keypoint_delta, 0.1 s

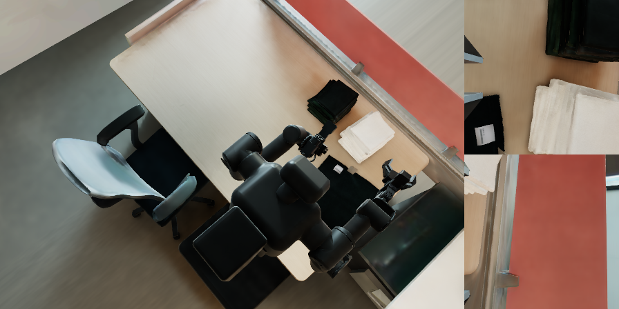R 748 1582 472, 62 26 74, 77 0 -64, 107. L 415 1666 593, 41 86 30, 71 -10 -70, 32. Camera 1805, 0 95 32, 100 0 0

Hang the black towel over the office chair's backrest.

L502500498499500500499500500
